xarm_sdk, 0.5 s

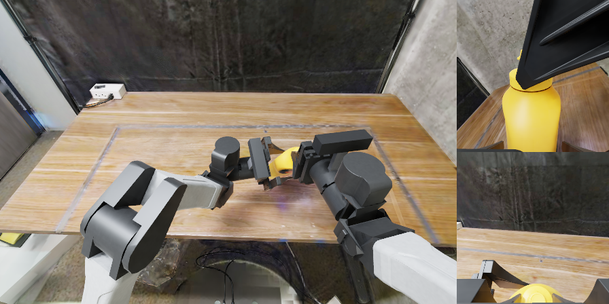R 413 -150 212, 98 19 -7, 19 -98 -1, 36. L 457 -132 123, 22 -98 -2, -87 -19 -46, 73. Camera 30 11 622, 69 3 -72, 2 -100 -1
right.set_servo_cartesian([413.3, -150.1, 212.2, -168.8, -85.7, -0.2])
right.set_gripper_position(415)
left.set_servo_cartesian([456.9, -132.5, 122.9, -92.0, -62.6, -165.6])
left.set_gripper_position(841)

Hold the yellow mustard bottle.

right.set_servo_cartesian([413.4, -150.1, 212.0, -168.9, -85.7, -0.1])
right.set_gripper_position(276)
left.set_servo_cartesian([461.0, -134.8, 119.0, -93.2, -63.5, -163.0])
